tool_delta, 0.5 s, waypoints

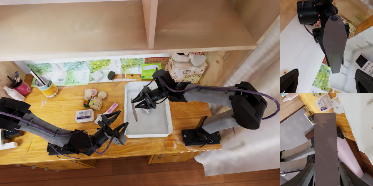R -22 679 337, -88 44 -20, 48 75 -46, 28. L -78 637 243, 72 -2 69, 38 84 -38, 70. Camera 858, 0 86 51, 100 0 0

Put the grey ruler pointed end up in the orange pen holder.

R479480507508490497498 L531492496499512495501
